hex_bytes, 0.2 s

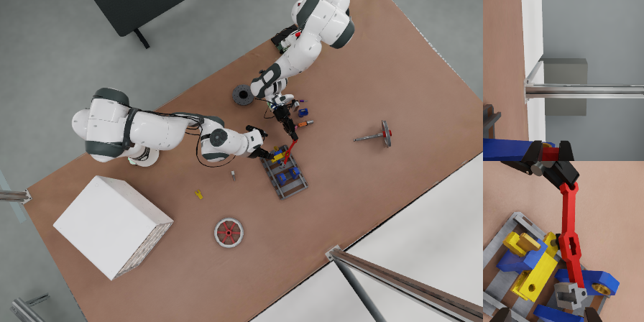R 108 1235 258, 57 82 0, 74 -52 -43, 53. L 258 1331 364, 43 0 -90, 0 -100 0, 14. Camera 1466, -1 98 18, 100 1 0

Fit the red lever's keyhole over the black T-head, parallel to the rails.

8008008008008008006788167DC7D38177E97D0FFF
